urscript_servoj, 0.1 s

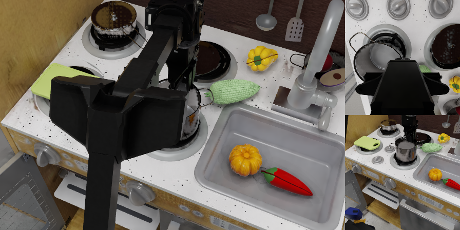R joints 11 40 -21 1 72 -79, 424 85 147, -1 -1 -100, 100 0 -1, 6. Camera -5 -86 672, 55 24 -80, 41 -91 0
servoj([0.1949, 0.6957, -0.3697, 0.0224, 1.2626, -1.3818])
rq_move(229)

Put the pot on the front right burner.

servoj([0.1912, 0.7119, -0.3671, 0.0198, 1.2522, -1.3910])
rq_move(255)
